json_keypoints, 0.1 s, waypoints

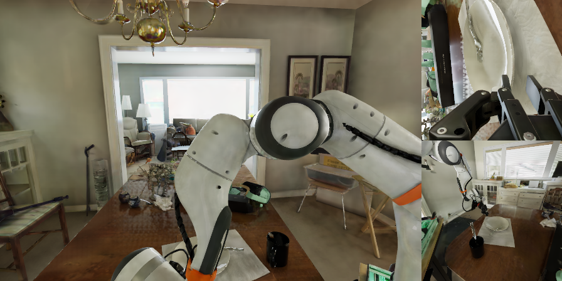R 537 160 57, 24 -84 -48, -14 46 -88, 27. Camera 127 535 605, 61 -77 -18, -79 -62 0
{"arm": {"points": [507.7, 261.5, 114.7, 540.3, 149.7, 77.5, 533.5, 171.1, 36.6]}}

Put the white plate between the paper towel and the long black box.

{"arm": {"points": [520.0, 220.2, 100.4, 553.0, 108.9, 62.3, 546.6, 130.5, 21.7]}}
